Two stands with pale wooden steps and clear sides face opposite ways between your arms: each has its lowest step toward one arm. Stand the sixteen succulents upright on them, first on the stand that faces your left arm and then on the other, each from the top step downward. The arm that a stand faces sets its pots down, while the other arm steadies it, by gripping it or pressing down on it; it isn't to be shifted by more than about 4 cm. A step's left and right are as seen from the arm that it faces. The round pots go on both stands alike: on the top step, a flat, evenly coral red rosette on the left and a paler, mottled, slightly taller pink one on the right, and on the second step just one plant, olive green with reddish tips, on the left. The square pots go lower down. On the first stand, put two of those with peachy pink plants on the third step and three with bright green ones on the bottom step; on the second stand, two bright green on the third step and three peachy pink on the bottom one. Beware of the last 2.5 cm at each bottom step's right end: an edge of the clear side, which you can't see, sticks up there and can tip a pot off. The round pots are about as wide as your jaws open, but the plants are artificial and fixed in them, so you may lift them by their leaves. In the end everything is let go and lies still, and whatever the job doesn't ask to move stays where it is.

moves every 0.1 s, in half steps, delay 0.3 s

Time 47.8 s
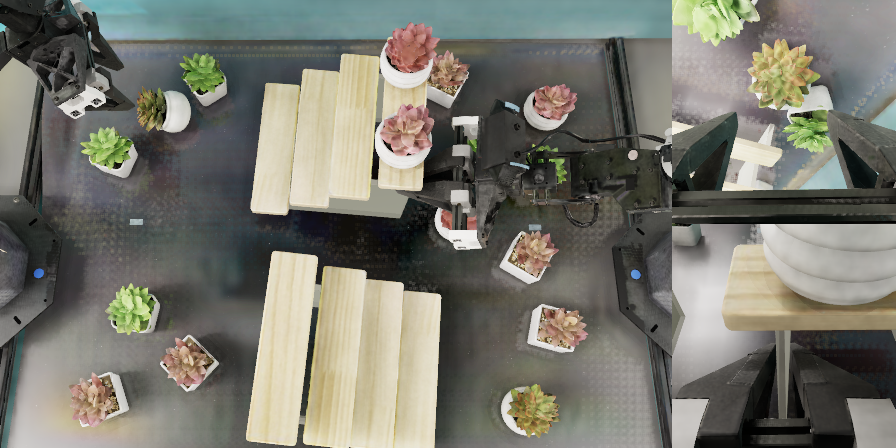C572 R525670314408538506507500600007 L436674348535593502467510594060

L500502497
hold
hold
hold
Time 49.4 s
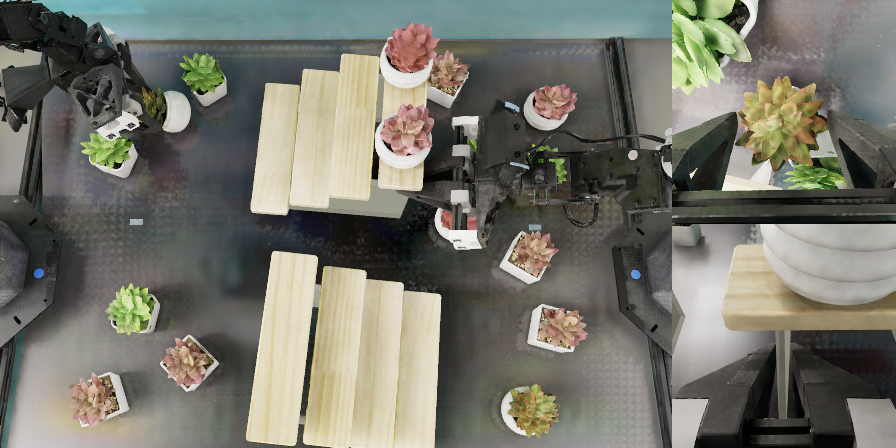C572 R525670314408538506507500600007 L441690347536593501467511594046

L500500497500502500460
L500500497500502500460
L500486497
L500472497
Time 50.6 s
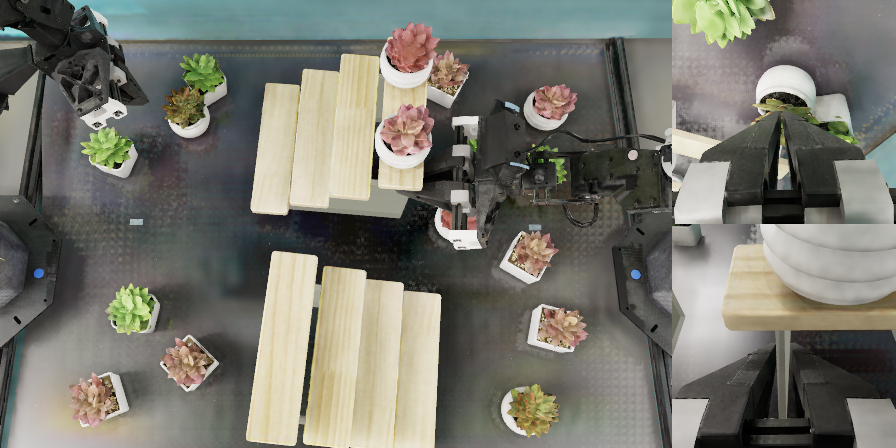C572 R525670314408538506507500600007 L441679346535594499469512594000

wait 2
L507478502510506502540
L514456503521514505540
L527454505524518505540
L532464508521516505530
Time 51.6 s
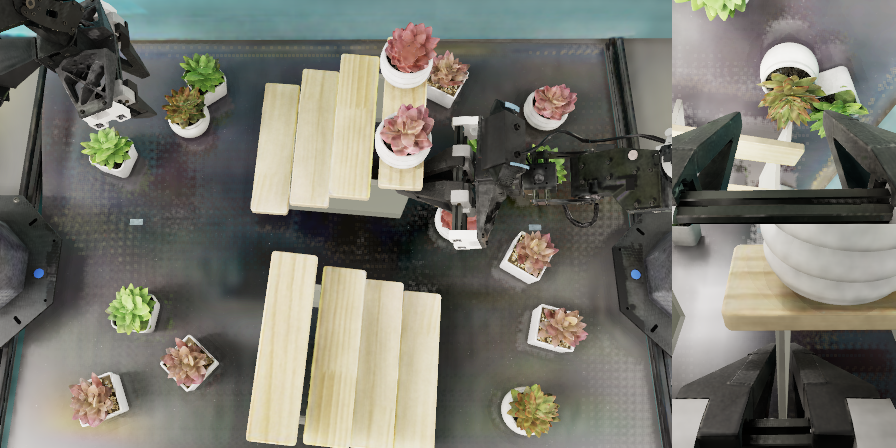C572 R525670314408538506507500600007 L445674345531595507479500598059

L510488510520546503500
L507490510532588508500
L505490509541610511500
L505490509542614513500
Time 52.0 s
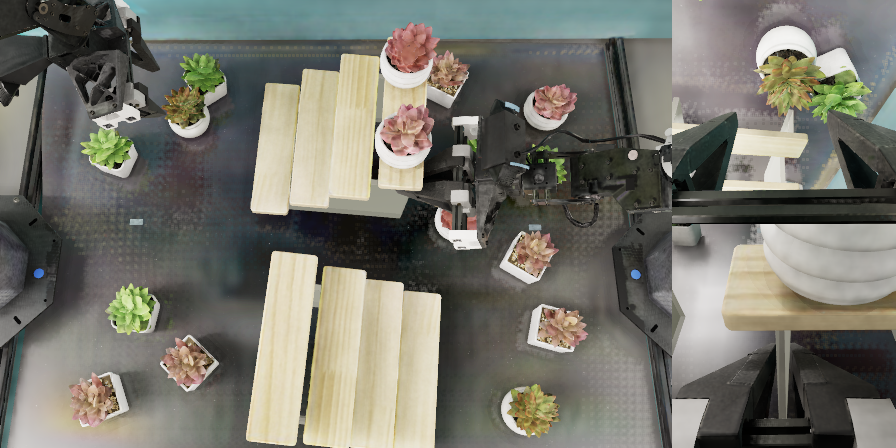C572 R525670314408538506507500600007 L447672346530595510491493599060

L504492507542616513500
L505492509542616513500
L505492509541616511500
L505490509541616511500
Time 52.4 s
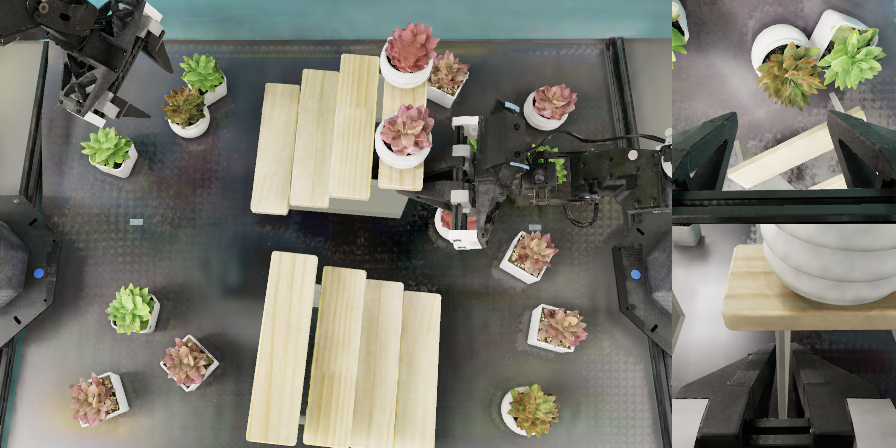C572 R525670314408538506507500600007 L447672346530595510561473575060

L505492509542616513500
L507492510542616513500
L505492509541616511500
L505492509541618511500
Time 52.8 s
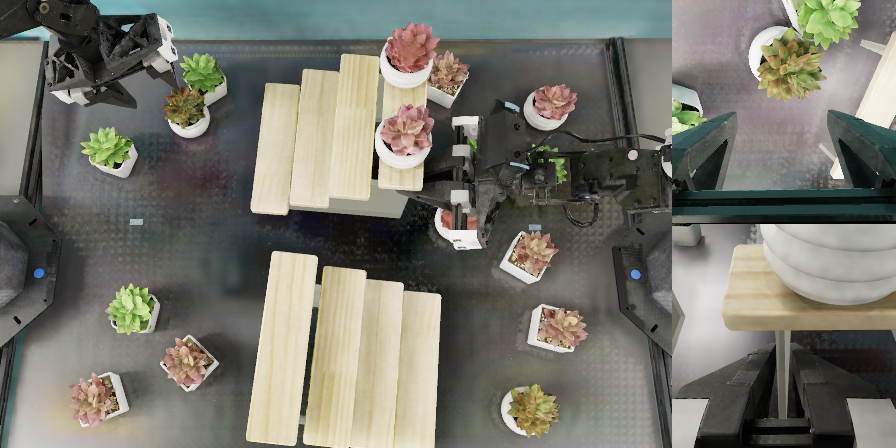C572 R525670314408538506507500600007 L448672346530595510595469503060

L505492511541616511500
L505492511541614511500
L508496512529578508500
L511502512517540503500
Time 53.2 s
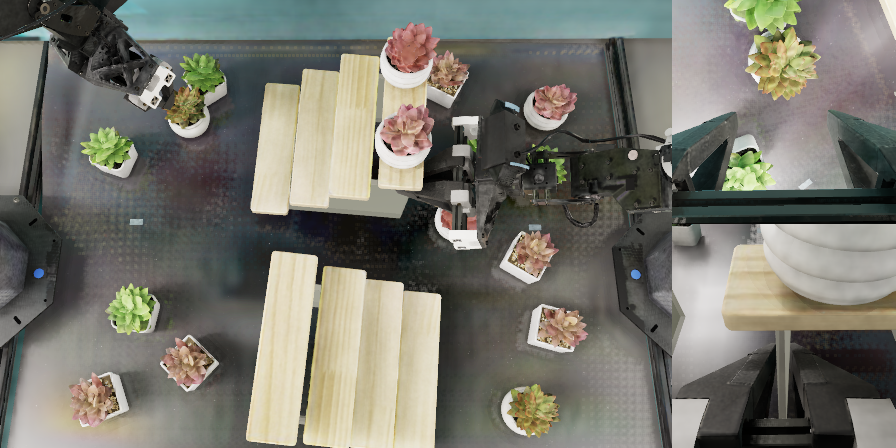C572 R525670314408538506507500600007 L448672346530595509569485429060

L511506512511522500500
L511508512508518500500
L508504509506510500500
L505498506
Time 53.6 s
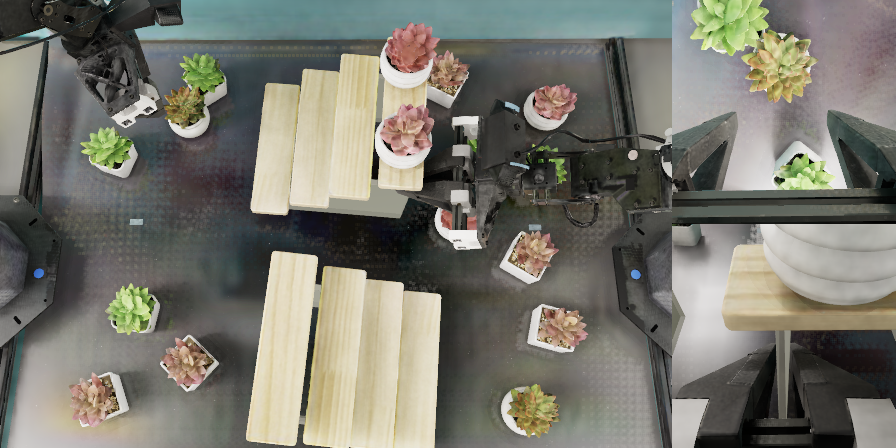C572 R525670314408538506507500600007 L448673346530595510538498407060

L505496506
L505496506
L504496504
L504496504
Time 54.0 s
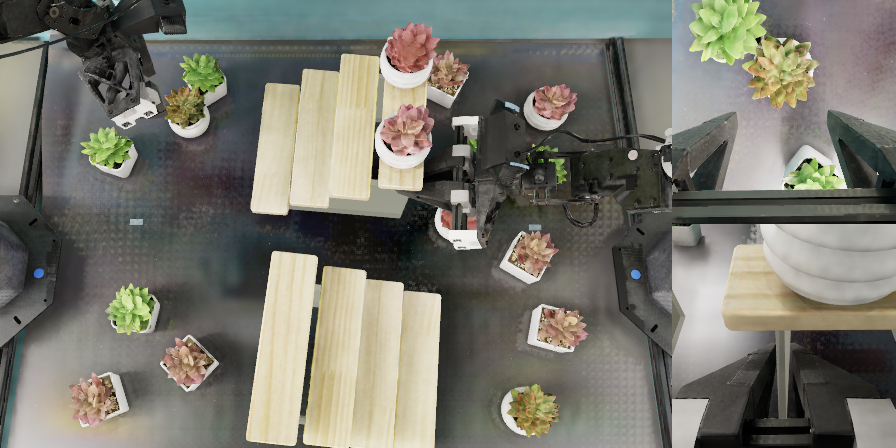C572 R525670314408538506507500600007 L449674347530595510534499406060

L505496506
L503498506
L501496504
L503496503
L503496503
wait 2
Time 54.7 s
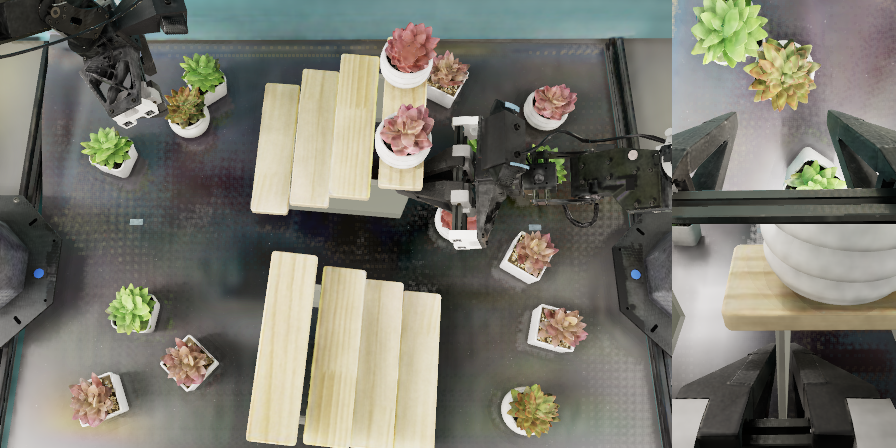C572 R525670314408538506507500600007 L449674347530595511534500406060

hold
L508522503
L515540505
L517548503
L511546498
L503534494
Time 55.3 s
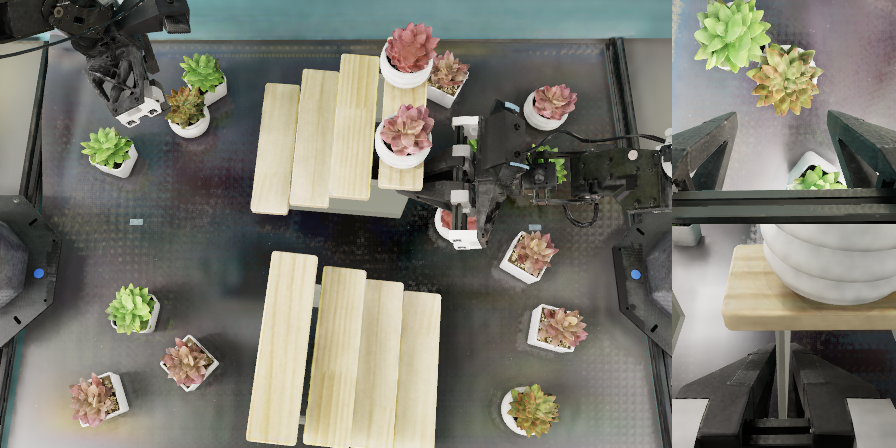C572 R525670314408538506507500600007 L451676348531594512534501406060

L502530493
L499530493
L500530492
L499528493
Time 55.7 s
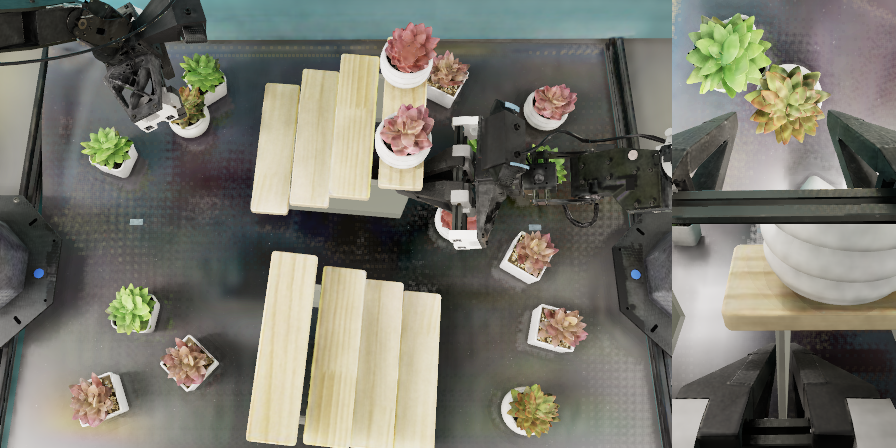C572 R525670314408538506507500600007 L454681350531594512534501406060

L497524491
L496522493
L497524491
L496520490
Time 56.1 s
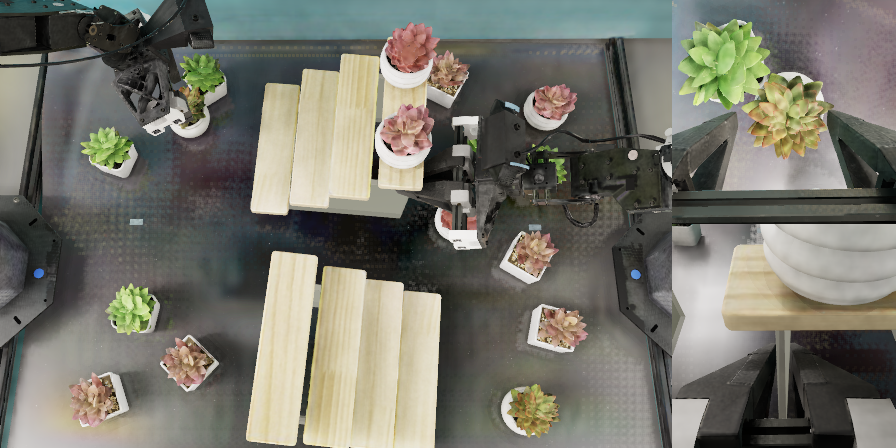C572 R525670314408538506507500600007 L455684350531594512533501406060

L495516489497500500460
L493512490497500500460
L492510491499500501460
L490510490497498503460
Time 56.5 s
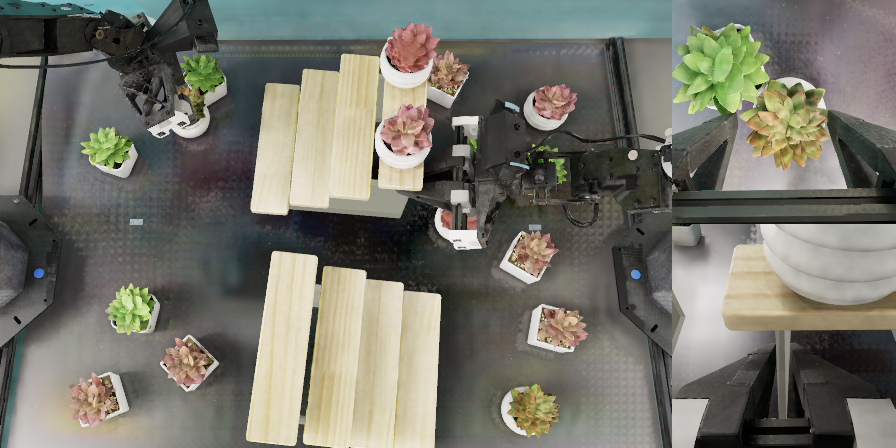C572 R525670314408538506507500600007 L456686350532594512533501406046

L490510490497500503460
L490510490497500503460
L490510490
L490508493
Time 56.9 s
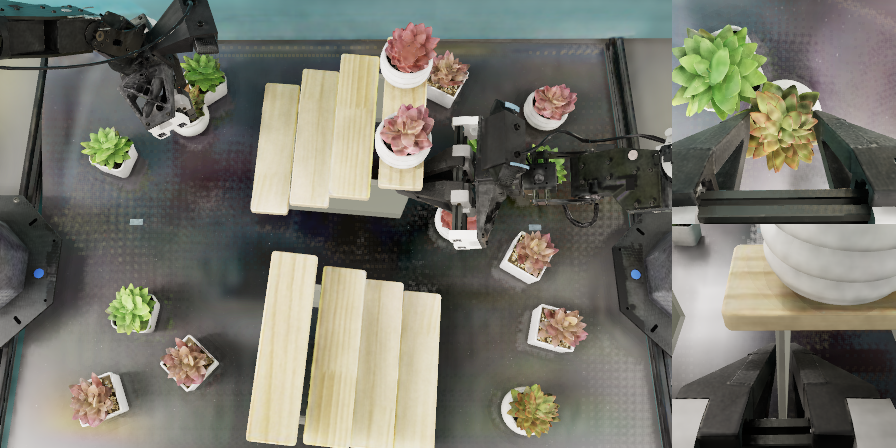C572 R525670314408538506507500600007 L456686350532594512533501406041

L492508491
L492508491
L493506493
L492508491
L490508493
L490508493
L492494494
L493480493
L492444494
L497408500
L504422507
L505454509
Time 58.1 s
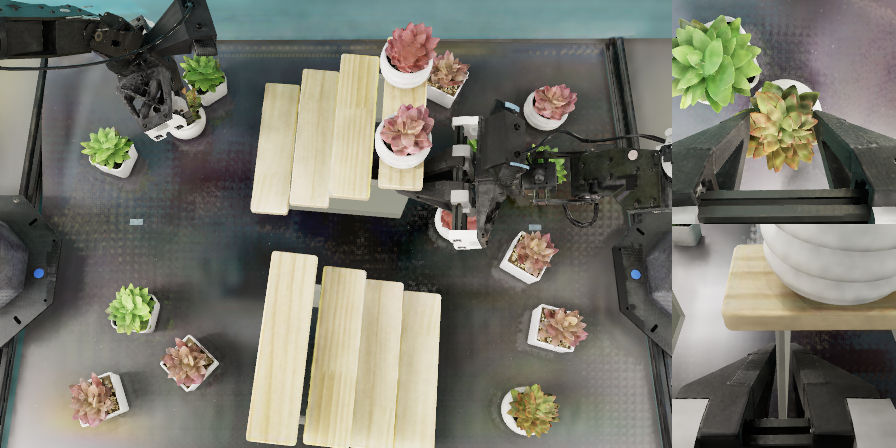C572 R525670314408538506507500600007 L454685348529595509533499406041

L504478510
L503482509
L505482509
L505484509
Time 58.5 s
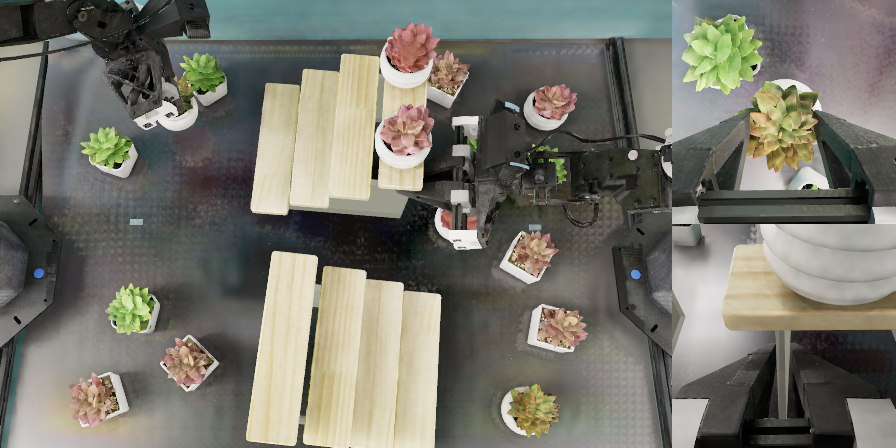C572 R525670314408538506507500600007 L454677348529595509532499405041

L505486506
L503490506
L501496501
hold
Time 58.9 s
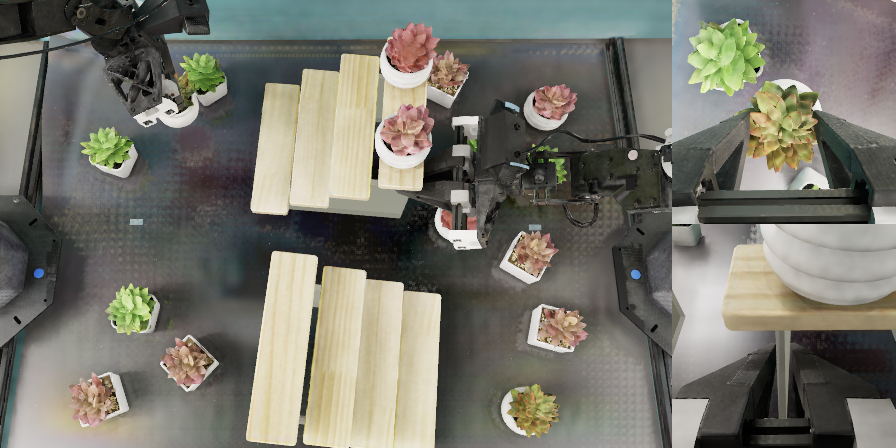C572 R525670314408538506507500600007 L455675349530595510533500406041

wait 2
L535478500
L574456500
L601444493
L608444489499506501490
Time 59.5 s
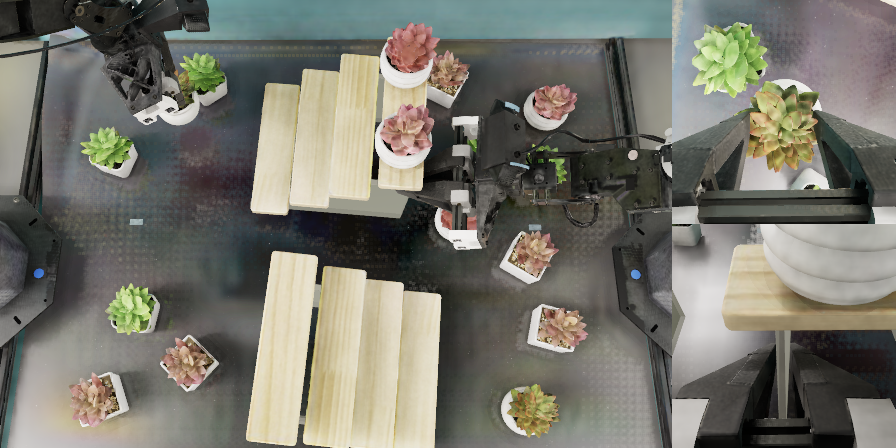C572 R525670314408538506507500600007 L456673350531594512535500406041

L606444494499506501490
L605446495
L595454496
L585460494
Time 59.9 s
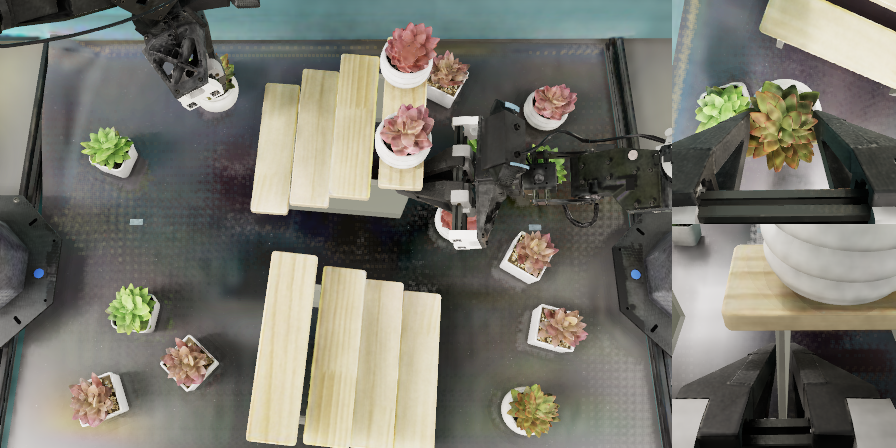C572 R525670314408538506507500600007 L474662349532594511534500406041

L575466495499504501490
L575472495
L578470495
L578472495
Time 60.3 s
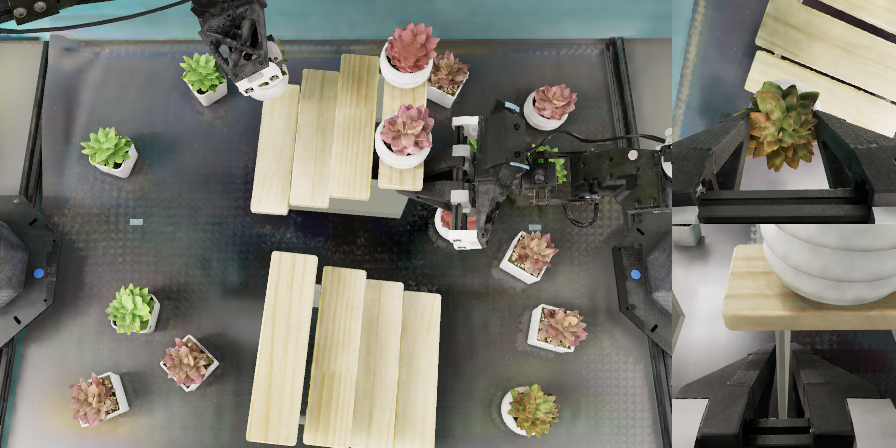C572 R525670314408538506507500600007 L490654348532594511533499406041

L553482495
L547490494
L547494497
L550494495
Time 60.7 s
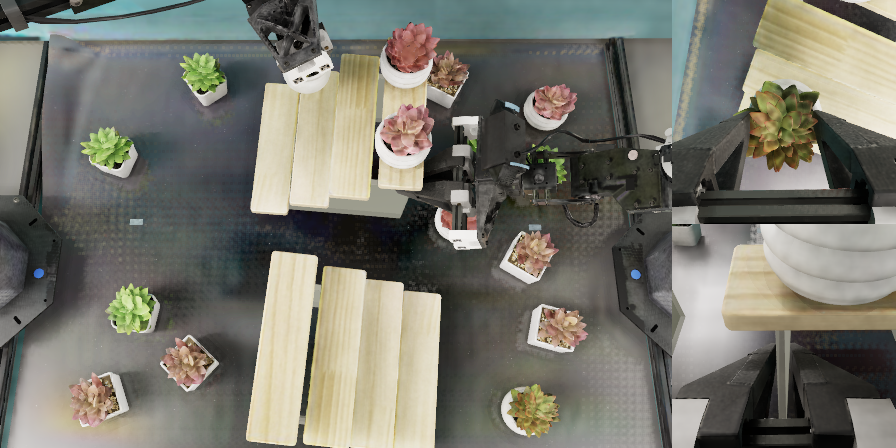C572 R525670314408538506507500600007 L502649348532594510533499405041

L538496494
L530504497
L524512497
L520514498
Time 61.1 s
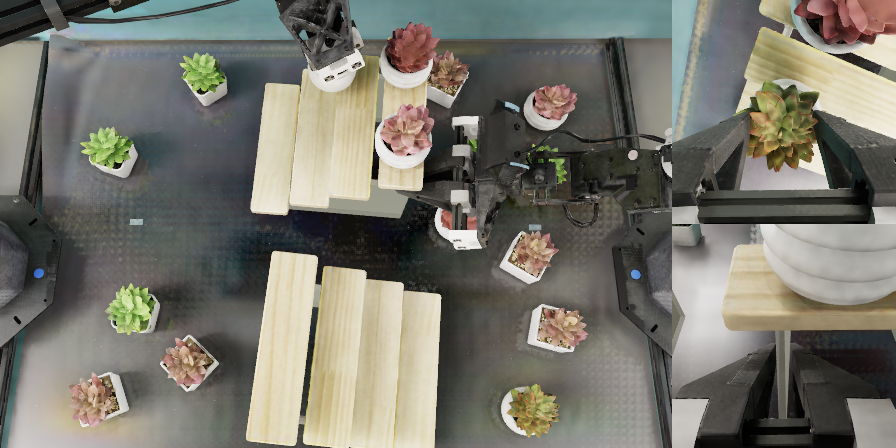C572 R525670314408538506507500600007 L509648348531594510533499406041

L516510496
L514512495
L513514496
L511514498
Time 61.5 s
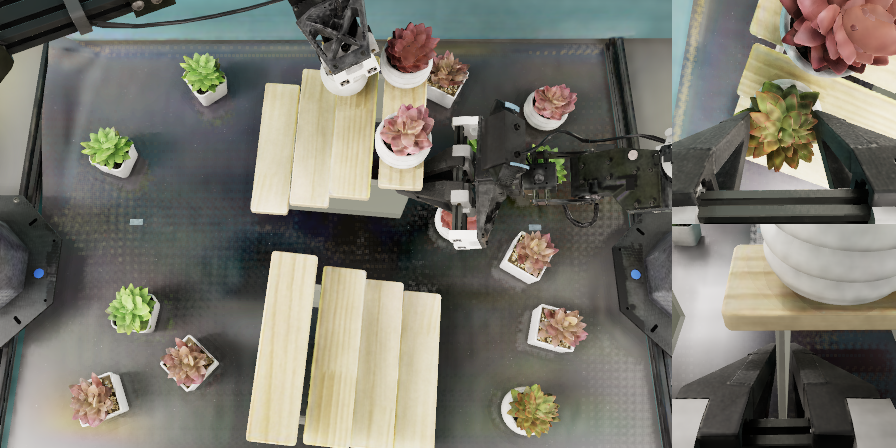C572 R525670314408538506507500600007 L512650348531595510533499406041

L509514495
L506510497
L504506496
L503506494
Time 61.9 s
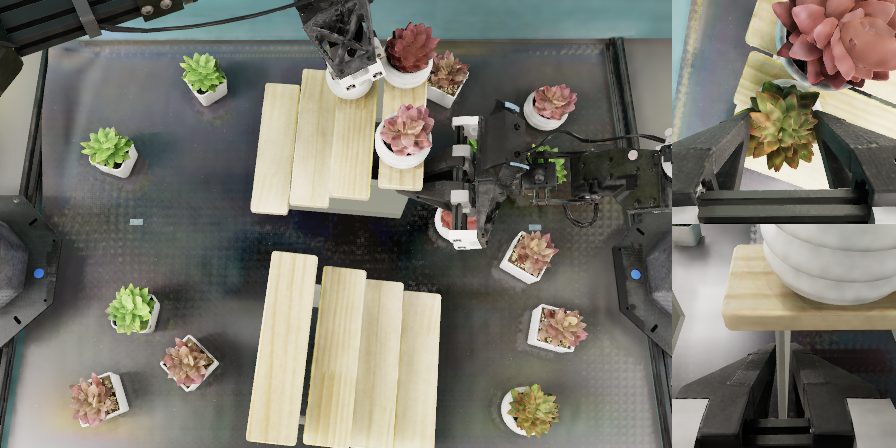C572 R525670314408538506507500600007 L513652348531594510533499406041

L503504494
L502506493
L502504496
L499504496
L499504499
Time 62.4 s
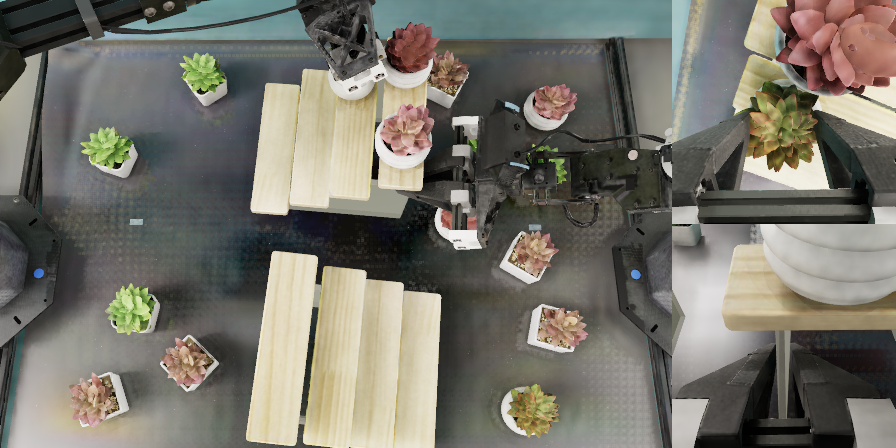C572 R525670314408538506507500600007 L514652348532594510532499405041

hold
hold
hold
hold
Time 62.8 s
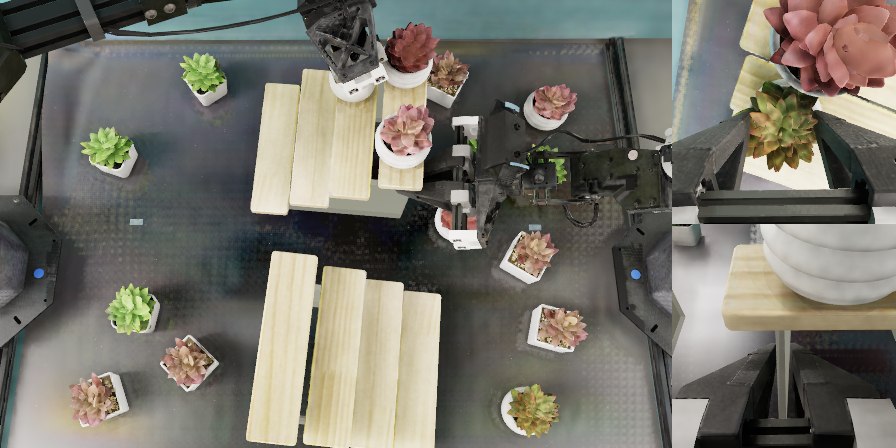C572 R525670314408538506507500600007 L514653347532594510532499405041

L501504501500502500490
L507506502
L507506502501502499514
L504506502501502499511
L504504502501502499508
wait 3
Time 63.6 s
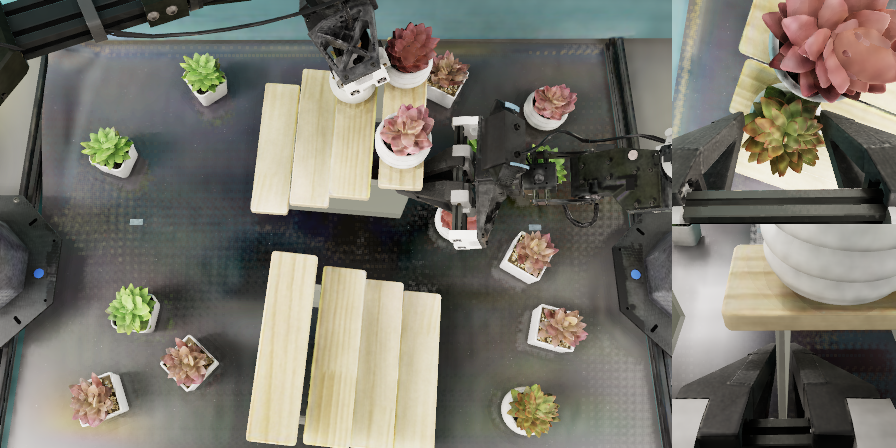C572 R525670314408538506507500600007 L515653347532594511532500405050

L494468497
L489438497
L485428487
L481430482502502496500
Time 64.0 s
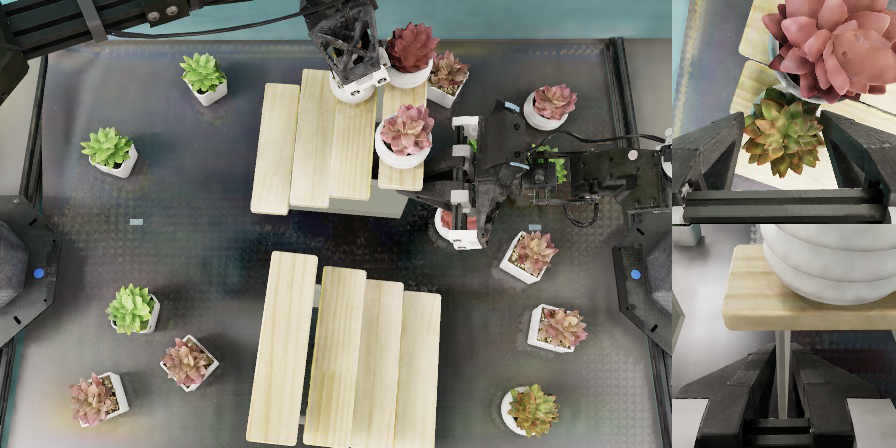C572 R525670314408538506507500600007 L514653347532594510531500405050

L470448462503508494511
L459464442503512494511
L454480431502514496506
L451488428502516496500
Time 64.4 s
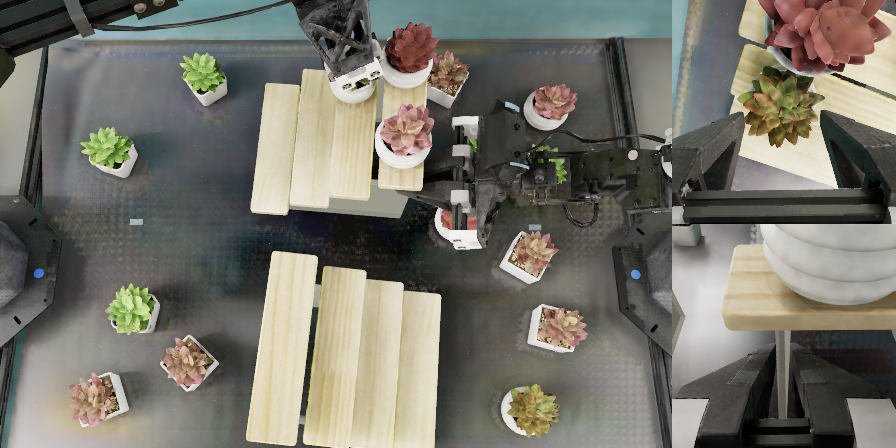C572 R525670314408538506507500600007 L511646344530595509530500405054

L451496430500516494500
L453500429500516494500
L466498452500512497500
L468500451500514497500
